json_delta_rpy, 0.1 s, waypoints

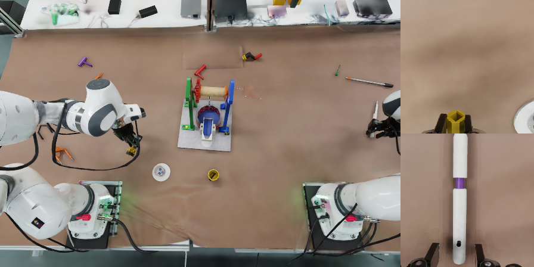R 288 -770 24, -4 1 -100, -40 -92 0, 39. L 233 351 76, -28 -2 -96, -33 -94 12, 18. Camera -10 28 930, 33 2 -94, 0 -100 -3

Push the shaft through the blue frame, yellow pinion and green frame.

{"right": {"position": {"x": 1.6, "y": -1.2, "z": 0.7}, "rotation": {"roll": 0.1, "pitch": -0.3, "yaw": -0.2}, "grip": 0.47}, "left": {"position": {"x": -0.1, "y": -0.1, "z": -0.1}, "rotation": {"roll": 0.1, "pitch": -0.5, "yaw": -0.3}, "grip": 0.00}}
